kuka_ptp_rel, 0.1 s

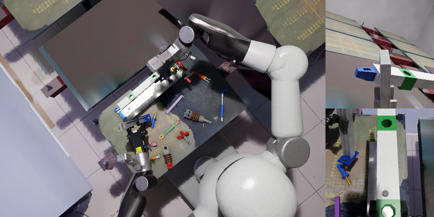R joints 106 34 -109 -64 65 16 67, 518 -49 203, -2 70 -71, 100 3 -1, 28. L joints -71 74 110 -132 -86 -28 27, 431 137 145, 88 -44 -19, -34 -86 39, 20. Camera 329 67 1302, 6 -5 -100, -63 -77 0

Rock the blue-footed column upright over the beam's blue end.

R: GRIP(0.0)
L: PTP_REL {A1 -0.60, A2 -0.85, A3 -0.64, A4 0.67, A5 -0.68, A6 0.47, A7 3.33}
L: GRIP(0.0)
